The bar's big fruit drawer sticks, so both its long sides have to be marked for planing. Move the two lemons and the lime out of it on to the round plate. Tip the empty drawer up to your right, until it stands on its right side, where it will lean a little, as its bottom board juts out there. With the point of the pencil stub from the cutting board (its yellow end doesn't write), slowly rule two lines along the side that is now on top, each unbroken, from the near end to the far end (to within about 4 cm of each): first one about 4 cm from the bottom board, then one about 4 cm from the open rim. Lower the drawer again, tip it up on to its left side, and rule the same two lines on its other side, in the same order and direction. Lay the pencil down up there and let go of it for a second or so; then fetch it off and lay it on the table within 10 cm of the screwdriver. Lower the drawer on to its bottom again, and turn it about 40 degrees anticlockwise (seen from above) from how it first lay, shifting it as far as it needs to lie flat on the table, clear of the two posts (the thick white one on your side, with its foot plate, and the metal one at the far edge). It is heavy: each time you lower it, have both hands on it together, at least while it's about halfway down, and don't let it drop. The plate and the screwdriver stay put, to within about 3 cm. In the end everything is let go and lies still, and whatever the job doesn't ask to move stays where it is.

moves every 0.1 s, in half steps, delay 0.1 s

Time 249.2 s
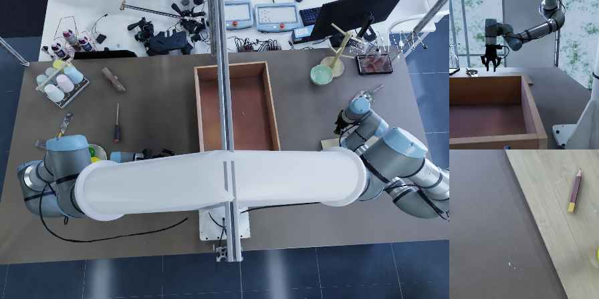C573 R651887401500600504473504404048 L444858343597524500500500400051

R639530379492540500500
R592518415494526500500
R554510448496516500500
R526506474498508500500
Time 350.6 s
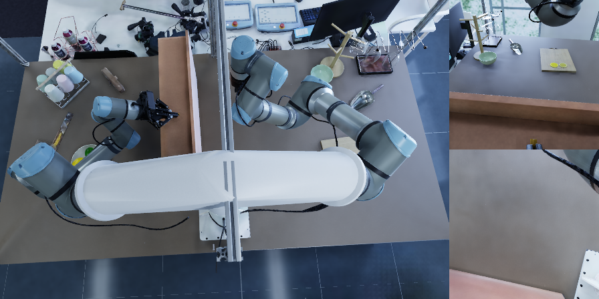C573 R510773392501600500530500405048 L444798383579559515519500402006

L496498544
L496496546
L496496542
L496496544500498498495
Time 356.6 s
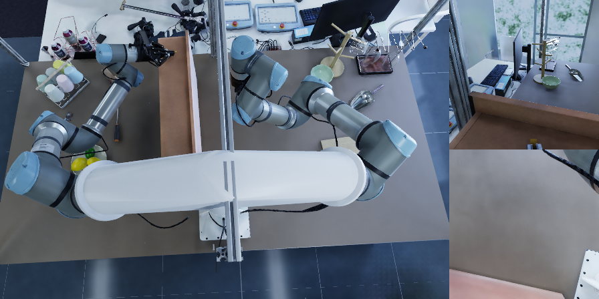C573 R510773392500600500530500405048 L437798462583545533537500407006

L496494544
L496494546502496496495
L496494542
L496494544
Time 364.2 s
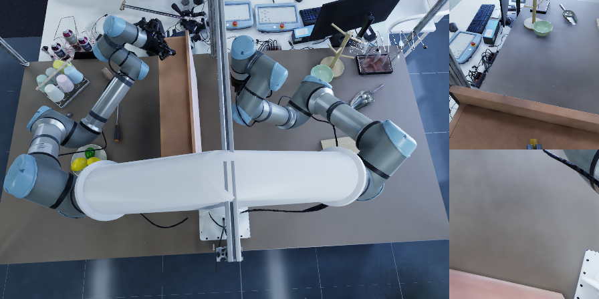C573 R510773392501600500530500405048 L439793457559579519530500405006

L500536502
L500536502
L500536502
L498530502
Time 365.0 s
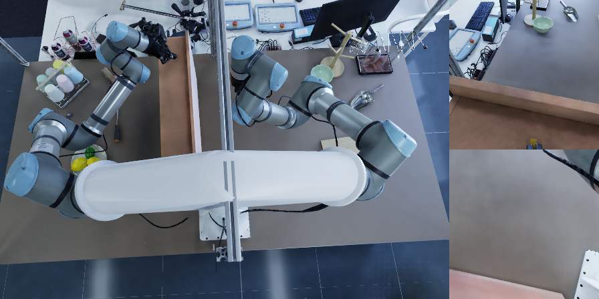C573 R510773392501600500530500405048 L439800457559579519530500405006

L500508500500500500525
L500506500500500500525
L498504502500500500525
L498502502500500500513
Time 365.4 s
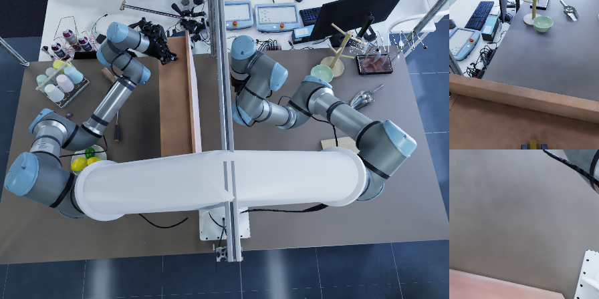C573 R510773392501600500530500405048 L439801457559579518530500405023

hold
hold
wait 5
L500486500500500500518
L500474500500500500518
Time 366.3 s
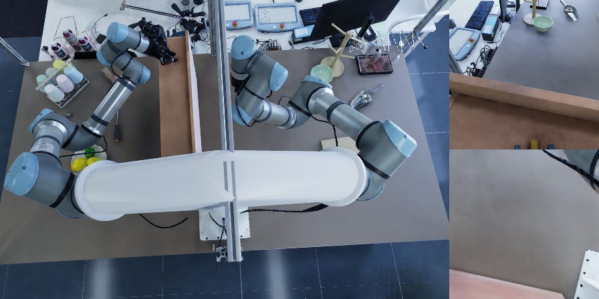C573 R510773392501600500530500405048 L439801457559579518530500405030

L500462500500498500518
L502452500500500500518
L504460500502500500506
L504458500
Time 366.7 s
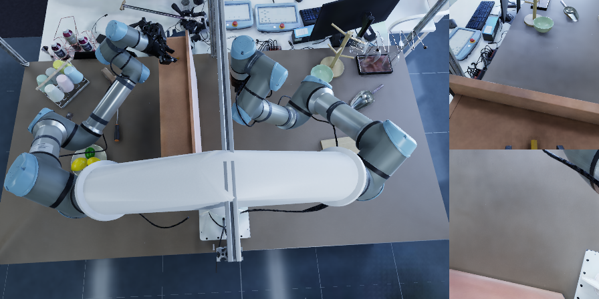C573 R510773392501600500530500405048 L438798457559579518531499405048

L504456500
L502452500
L502448500
L502458500
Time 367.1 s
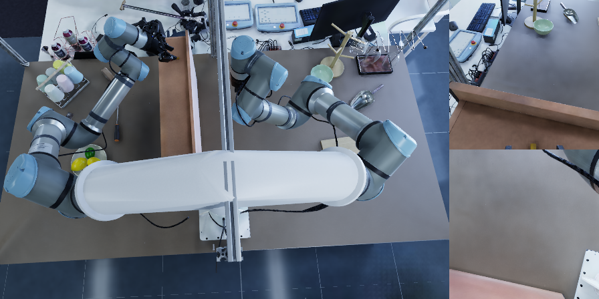C573 R510773392501600500530500405048 L438794457559579519531500405048

L502468500
L504480500
L504488500
L504492500
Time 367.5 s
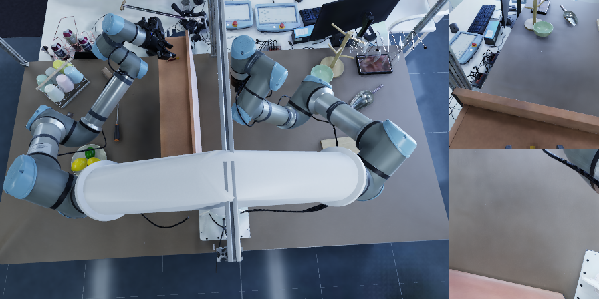C573 R510773392501600500530500405048 L438790457559579519531500405048

L502496500
hold
hold
hold
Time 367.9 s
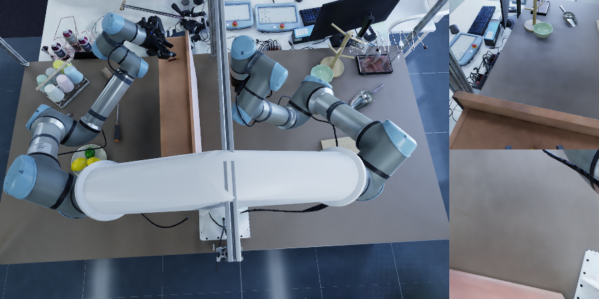C573 R510773392501600500530500405048 L439789457559579519530500405048

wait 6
L500504502
L500504508498498504500
L502506516498496508500
L504506526500494514500
L506504534500494520500
L504504538500492526500
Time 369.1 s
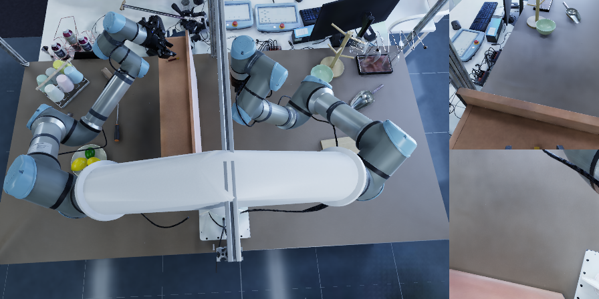C573 R510773392501600500530500405048 L438790460555581520533501405048

L500506536498492532500
L494508532496494536500
L488510524494494540500
L480512512492496544500
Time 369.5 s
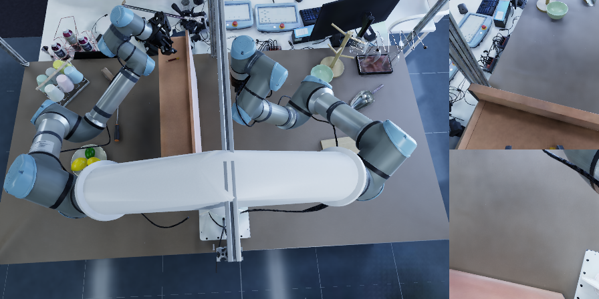C573 R510773392501600500530500405048 L438792464545587521535504407048

L472510498488498546500
L464508482484500548500
L460504468482504548500
L456500454478506546500
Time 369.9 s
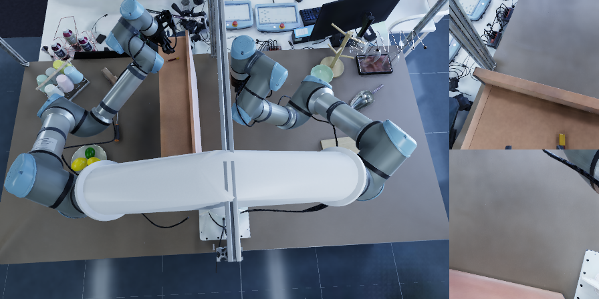C573 R510773392501600500530500405048 L434794465527595517536506407048

L456496444478506542500
L458492440478508538500
L464490440478508532500
L470488446482506526500
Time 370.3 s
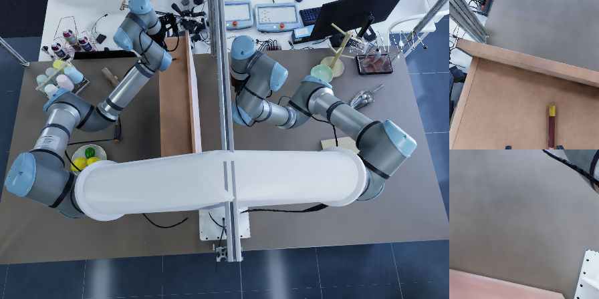C573 R510773392501600500530500405048 L428794459510599507533504406048

L480488458486506520500
L490490472490504512500
L496492482494502506500
L500494490
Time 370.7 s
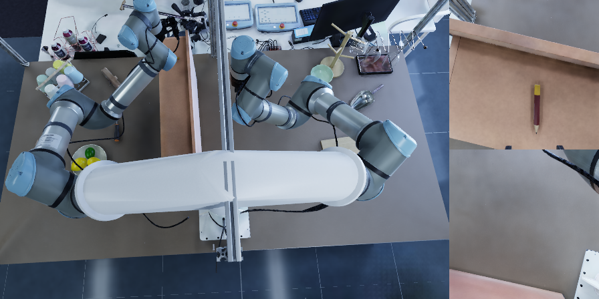C573 R510773392501600500530500405048 L425793454501600501531500405048

L502494494
L504496498
L504496498
L504496500
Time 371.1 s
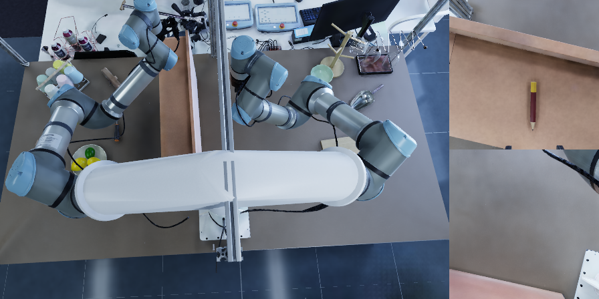C573 R510773392501600500530500405048 L425793453500600499531499405048

hold
hold
hold
hold
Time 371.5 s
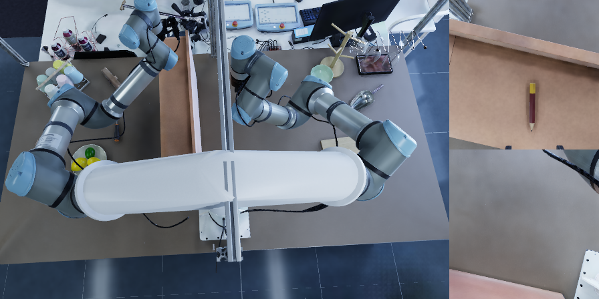C573 R510773392501600500530500405048 L425792453500600499531499405048

hold
L508506504500500500478
L518514506500500500478
L526520508500500500478
L526520508
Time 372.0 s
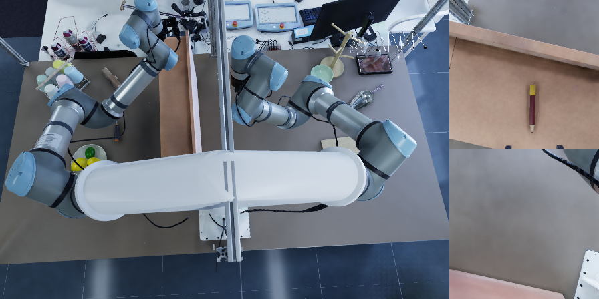C573 R510773392501600500530500405048 L426793453501600500531500405042

L528520508500500502491
L528520508
L528520508
L526520508
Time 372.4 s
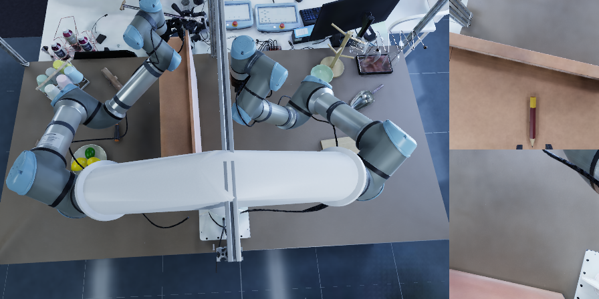C573 R510773392501600500530500405048 L430795454500600500531500405026

L524520508
L522518506
L520518506
L520516506
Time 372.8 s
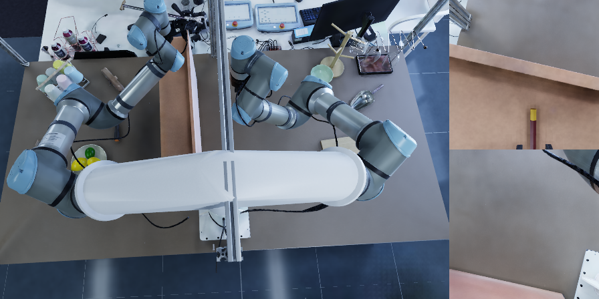C573 R510773392501600500530500405048 L433797455500600500531500405026

L518514506
L514512504
L510512502
L508512502
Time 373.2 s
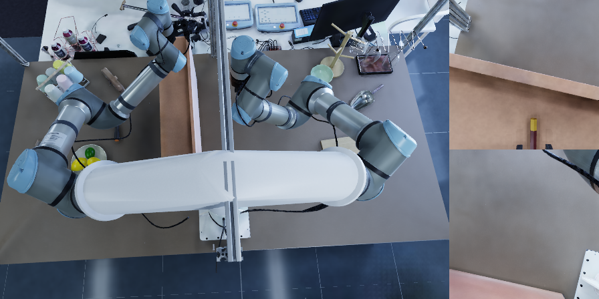C573 R510773392501600500530500405048 L435799456500600500531500405026

L504514502
L504514502
L502514500
L500514500
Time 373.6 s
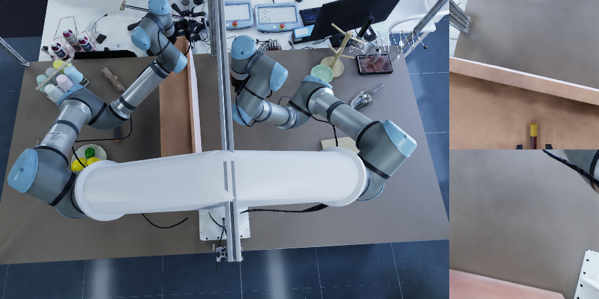C573 R510773392501600500530500405048 L436800456500600500530500405026

L500514500
L498514500
L498514500
L496512500
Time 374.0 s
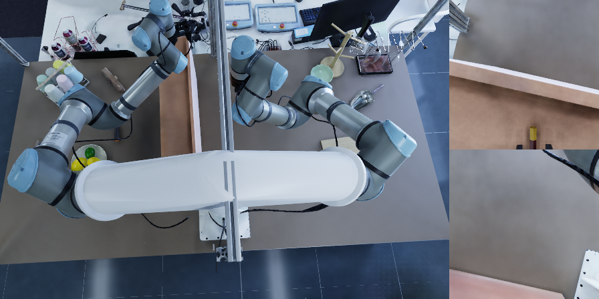C573 R510773392501600500530500405048 L436801456500600500530500405026

L496512500
L496512500
L496512500
L496514500
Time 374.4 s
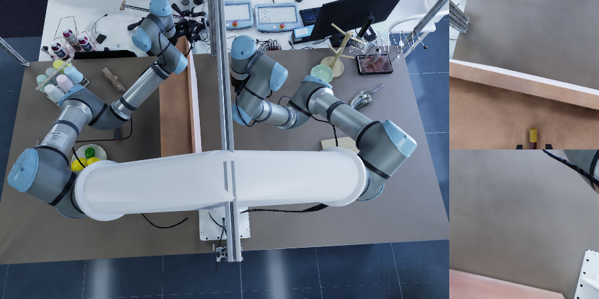C573 R510773392501600500530500405048 L437802456500600500530500405026

L496514500
L496514500
L494514500
L494512500
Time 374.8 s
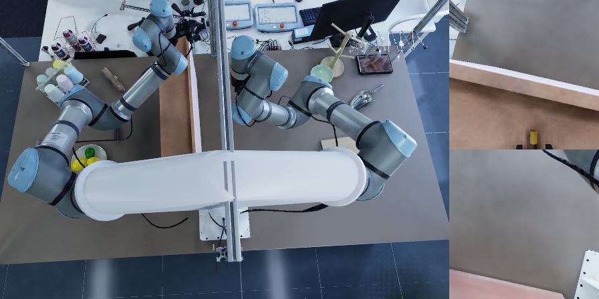C573 R510773392500600500530500405048 L437803456500600500530500405026

L494510500
L496510500
L496508500
L496506500
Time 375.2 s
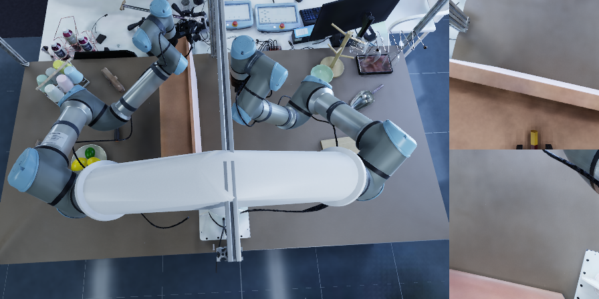C573 R510773392500600500530500405048 L436803456500600500530500405026

L496504500
L498502500
hold
hold
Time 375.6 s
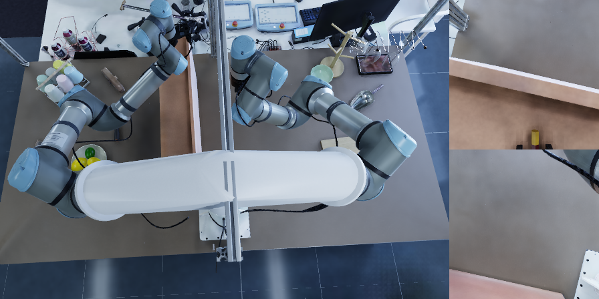C573 R510773392500600500530500405048 L436804456500600500531500405026

L500500498
hold
L500502498
hold
hold
hold
hold
hold
hold
L502502500
L502504500
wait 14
L500500500
L500496500
L500496500500500500474
L500498500500500500474
L500498500500500500474
hold
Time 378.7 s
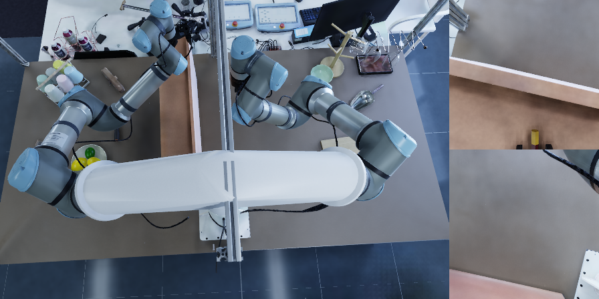C573 R510773392501600500530500405048 L436804456499600500531500405014

L500500500500500500487
L500500500500500500495
L500500500500500500495
L500500500500500500495
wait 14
L500488500
L500476500
L502468500
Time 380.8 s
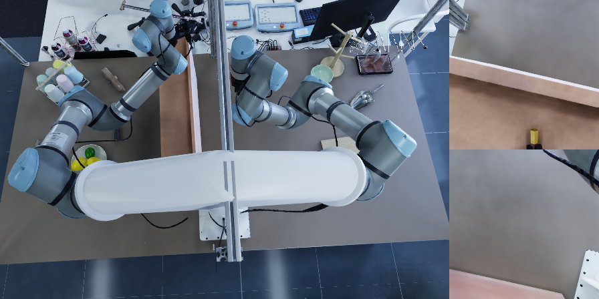C573 R510773392500600500530500405048 L436804456499600500531500405006

L502458502
L504450502
L502446502
L502444502
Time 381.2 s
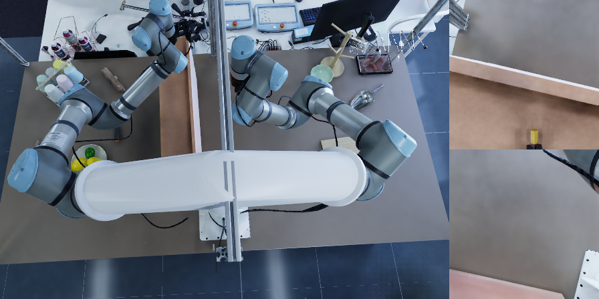C573 R510773392500600500530500405048 L436800456499600499531499405006

L502442502
L502454502
L502454502
L504454502
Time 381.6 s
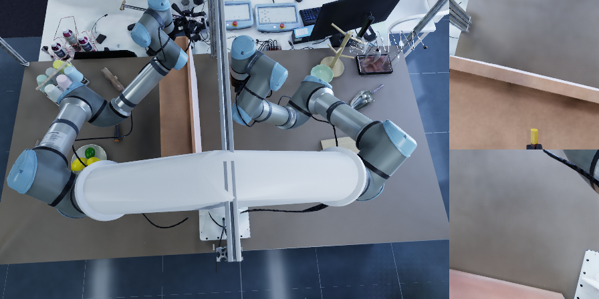C573 R510773392500600500530500405048 L436795456499600499531499405006

L504454504
L502464504
L502472504
L502482502
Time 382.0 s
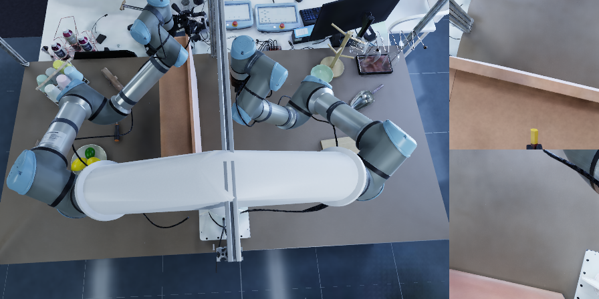C573 R510773392500600500530500405048 L436790456499600499531499405006

L502486502
L502490502
L502490502
L502492502
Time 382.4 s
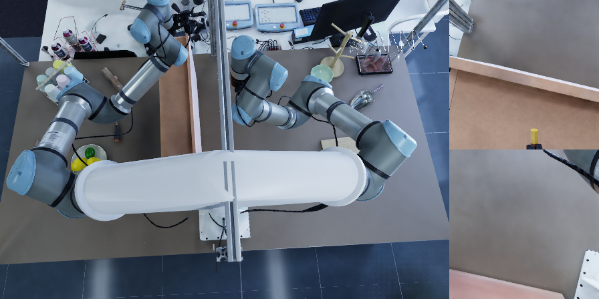C573 R510773392500600500530500405048 L436789456499600499531500405006

L500494502
hold
hold
hold
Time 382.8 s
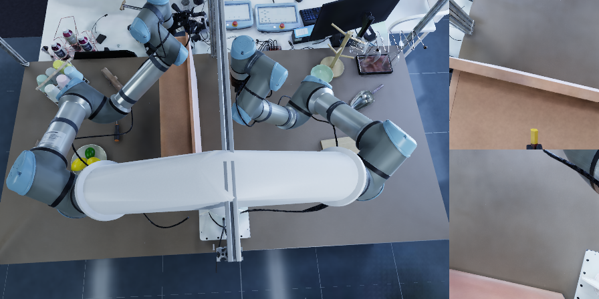C573 R510773392500600500530500405048 L436788456499600500531500405006

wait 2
L458512520502490496495
L362532561506466490495
L264550591510444482495
L280546581508448484495
L282542571508450484495
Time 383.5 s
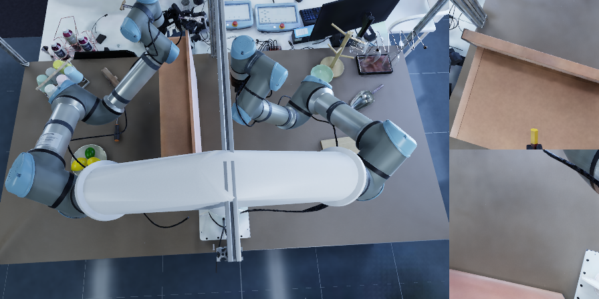C573 R510773392501600500530500405048 L424791462503600502541501409006

L348528543506466488495
L400518525504478492495
L442512512502486496495
L470508506500492498495
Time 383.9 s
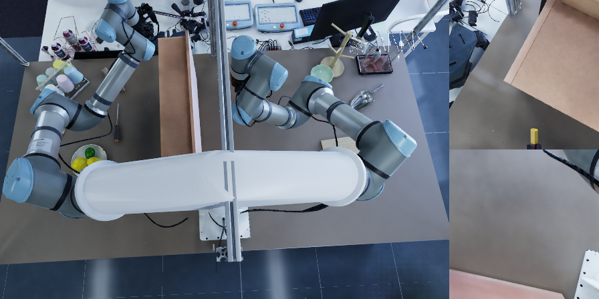C573 R510773392501600500530500405048 L403795469508600506555501416006

L484506502
L492504500
hold
hold
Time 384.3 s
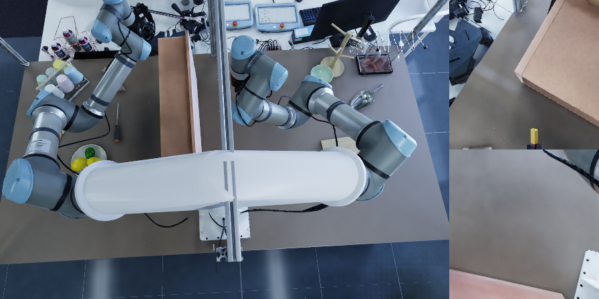C573 R510773392501600500530500405048 L400795469508599506557500418006

L504500498
L506498498
L506498498
L506498500
L506498500
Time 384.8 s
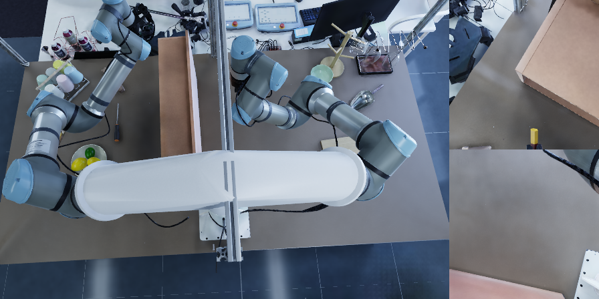C573 R510773392501600500530500405048 L400796469508599506558500418006

L506498500
L504500500
hold
hold
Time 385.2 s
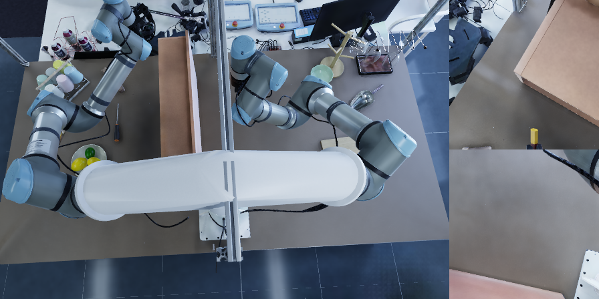C573 R510773392501600500530500405048 L400795469508599506557500418006

L494508502
L480532504500492500495
L458570506498484500495
L428620504496470500495
L398666499494460502495
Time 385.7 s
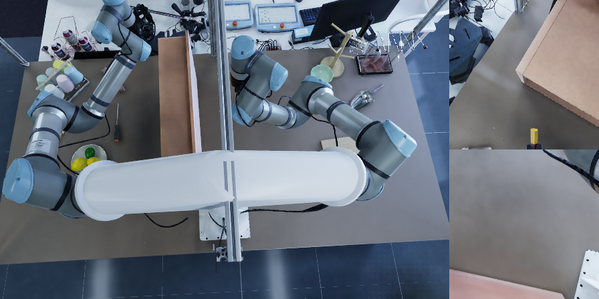C573 R510773392501600500530500405048 L398800470508599506560500420006

L370710489492448502495
L390674487492458502495
L370698475492450502495
L352720457492444502495
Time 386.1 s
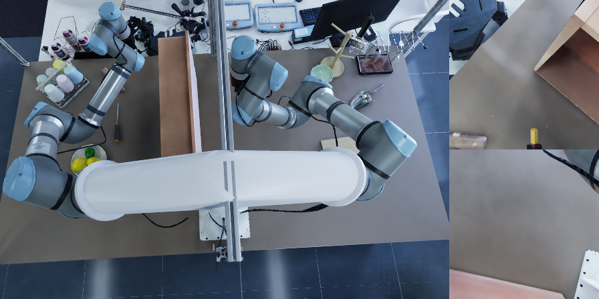C573 R510773392501600500530500405048 L385822469506600505574498432006

L378680461494454502495
L356706441494446502495
L338722419494442504495
L366680429494452502495
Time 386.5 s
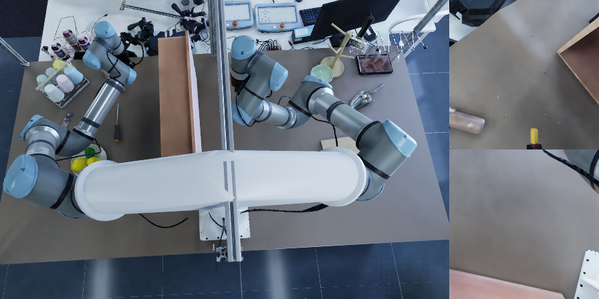C573 R510773392501600500530500405048 L371842465505600503585498447006

L349696407494446504495
L339700385494442504495
L369660403496454504495
L359666385496450504495
